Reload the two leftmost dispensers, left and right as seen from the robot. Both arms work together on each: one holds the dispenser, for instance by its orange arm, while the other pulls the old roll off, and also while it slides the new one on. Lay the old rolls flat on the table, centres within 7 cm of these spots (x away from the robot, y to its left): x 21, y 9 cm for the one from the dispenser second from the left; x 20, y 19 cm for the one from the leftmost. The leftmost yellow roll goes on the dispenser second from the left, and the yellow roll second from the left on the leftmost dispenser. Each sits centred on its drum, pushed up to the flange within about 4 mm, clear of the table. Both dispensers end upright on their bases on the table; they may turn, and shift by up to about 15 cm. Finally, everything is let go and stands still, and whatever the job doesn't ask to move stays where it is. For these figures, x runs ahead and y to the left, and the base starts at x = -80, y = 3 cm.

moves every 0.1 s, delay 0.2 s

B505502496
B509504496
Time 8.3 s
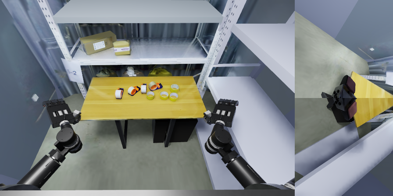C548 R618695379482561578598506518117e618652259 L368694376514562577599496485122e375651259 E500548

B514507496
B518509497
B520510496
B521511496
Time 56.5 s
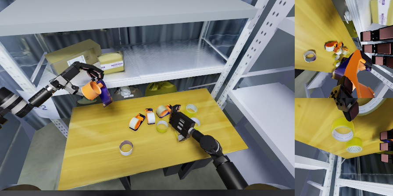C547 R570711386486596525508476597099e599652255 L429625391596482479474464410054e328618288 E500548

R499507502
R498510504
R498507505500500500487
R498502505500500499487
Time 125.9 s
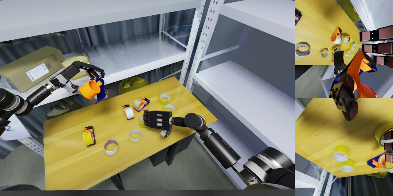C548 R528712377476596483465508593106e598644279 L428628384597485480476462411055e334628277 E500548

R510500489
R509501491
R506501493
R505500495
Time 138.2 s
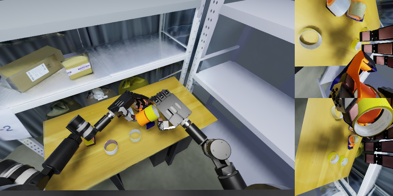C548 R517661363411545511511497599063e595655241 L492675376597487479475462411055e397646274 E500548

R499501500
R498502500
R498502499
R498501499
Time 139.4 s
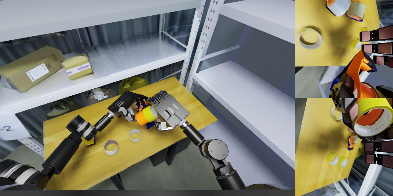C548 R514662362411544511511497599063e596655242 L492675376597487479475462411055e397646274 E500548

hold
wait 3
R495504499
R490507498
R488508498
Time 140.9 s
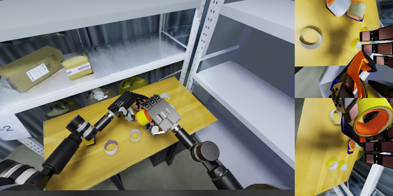C548 R506668360411544511511497599063e598656246 L492675376597487479475462411054e397646274 E500548

R500500500500500500505
hold
hold
hold
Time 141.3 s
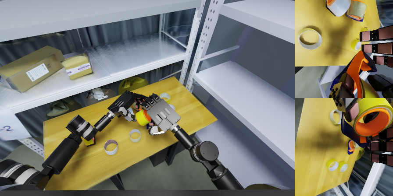C548 R505668360411544511511497599080e599656247 L492675376597487479475462411054e397646274 E500548

hold
R501500499500500500510
R501501498500500500510
R503501498500500500509
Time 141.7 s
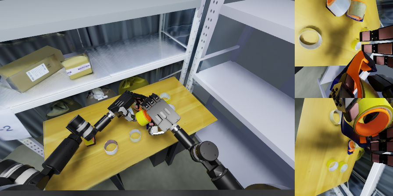C548 R505668360411544511511497599087e599656246 L492675376597487479475462411054e397646274 E500548

R504500497500500500506
R510495498
R515490500
R524481504
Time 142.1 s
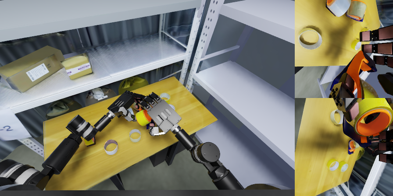C548 R507668359411544511511497599096e599656245 L492675376597487479475462411054e397646274 E500548

R531473505
R537466506
R538461507
R535462507
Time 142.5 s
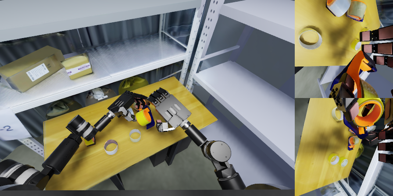C548 R520657361411544510510497599095e593655239 L492675376597487479475462411054e397646274 E500548

R531463506
R517479504
R505495502
hold
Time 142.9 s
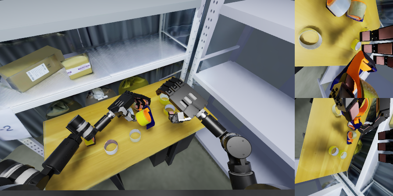C548 R531644363411544511511497599095e591654240 L492675376597487479475462411054e397646274 E500548

hold
L495503502501499501500e499501498
L480511509502494505500e499504491
L459522516503488509500e499507482
L439532520504484512500e499509475
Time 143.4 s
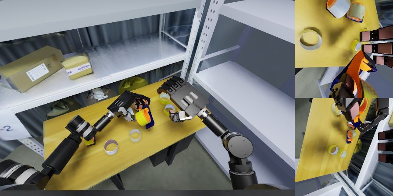C548 R531643363411544511511497599095e591654241 L490676377598489481478462410054e397647273 E500548

L421541520503481516500e498509473
L408547514502480518500e497509471
L406547505500482518500e497507473
L419540499498485515500e497505478
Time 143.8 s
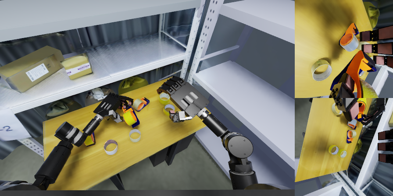C548 R531643363411544511511497599095e591654241 L461691385599511506509467406054e396650263 E500548

L448525497498491509500e497503487
L481510497499497503500e499501495
L497502499
hold
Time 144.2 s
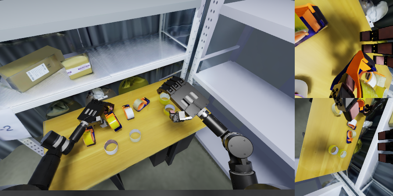C548 R531643363411544511511497599095e591654241 L432705385593530523532469410054e395652256 E500548

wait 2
L500506500499500501500
L500512500499500502500
L500513500499500503500
L500513500498500502500
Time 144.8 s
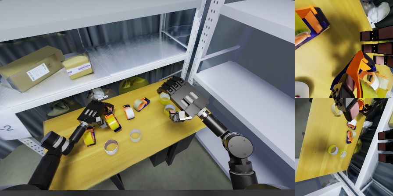C548 R531643363411544511511497599095e591654241 L432707385592531522532469411054e395652256 E500548

L500514500498500502500
L499514500499500503500
L500513500499500502500
L500511500499500502500
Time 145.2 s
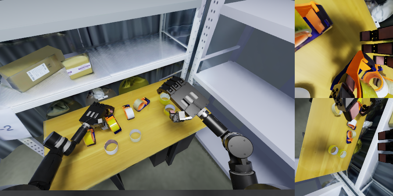C548 R531643363411544511511497599095e591654241 L432713385591536522534468411054e395651259 E500548

L500511501499500502500
L500513500498500502500
L500513500498500502500
L500508500
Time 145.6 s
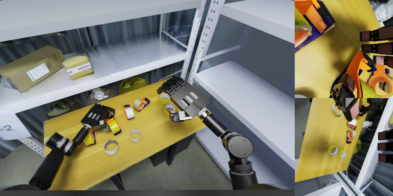C548 R531643363411544511511497599095e591654241 L432720385590539521535468412054e396650262 E500548

L500506501499500501500
L500508500498500503500
L500505500498500503500
L500503500499500503500
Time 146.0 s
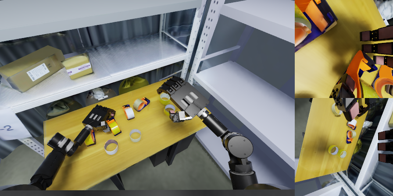C548 R531643363411544511511497599095e591654241 L432723385588542520536467413054e396649264 E500548

L500503500
L500503500
L499502500500500501515
L499501499500500501515
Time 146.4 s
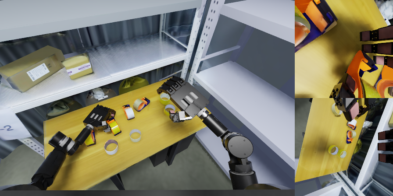C548 R531643363411544511511497599095e591654241 L432724385587544520536467413055e396649264 E500548

hold
hold
hold
hold
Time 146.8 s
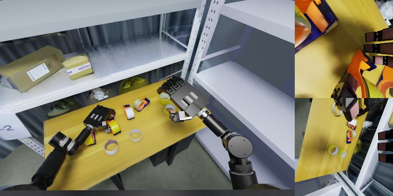C548 R531643363411544511511497599095e591654241 L432724385587545520537467413068e396649264 E500548

hold
L500501500500500500512
L500500500500500500512
hold
hold
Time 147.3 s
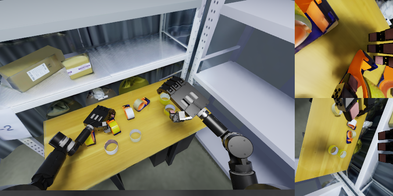C548 R531643363411544511511497599095e591654241 L432725385587545520537467413078e396649264 E500548

hold
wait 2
L500500500500500500512
L500500500500500500512
hold
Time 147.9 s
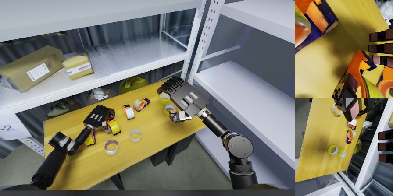C548 R531643363411544511511497599095e591654241 L432724385587545520537467413083e396649264 E500548

hold
hold
hold
hold
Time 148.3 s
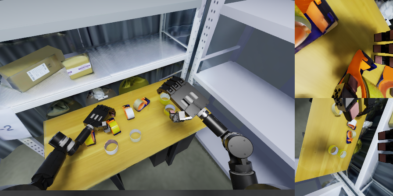C548 R531643363411544511511497599095e591654241 L432724385587545520537467413090e396650264 E500548

L501500497500500500509
L501500494500500500509
L497501490500500500509
L493501488500500500506
L495501492
L495498493
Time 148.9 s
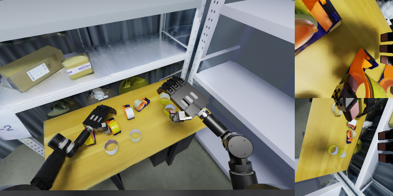C548 R531643363411544511511497599095e591654241 L431724381587545520537467413106e396651260 E500548

L493494492
L493495491
L494482493
L494468494
